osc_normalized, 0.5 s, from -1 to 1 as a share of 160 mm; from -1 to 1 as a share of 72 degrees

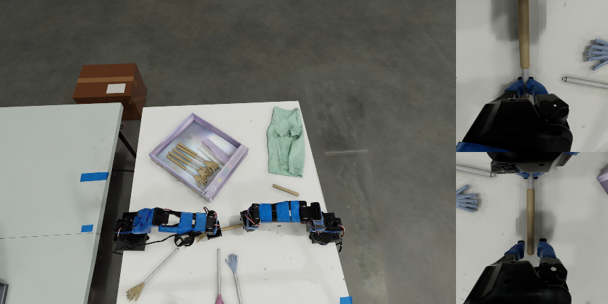R 14 -56 53, 0 12 -99, 98 21 3, 25. L -19 49 24, 0 -4 -100, -98 -21 1, 8. Camera -162 14 911, 47 -1 -88, 0 -100 1

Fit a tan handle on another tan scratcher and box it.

[0.475, -0.443, 0.057, -0.012, -0.010, -0.167, 0.56, 0.131, -0.035, 0.167, -0.006, 0.004, 0.106, 1.00]
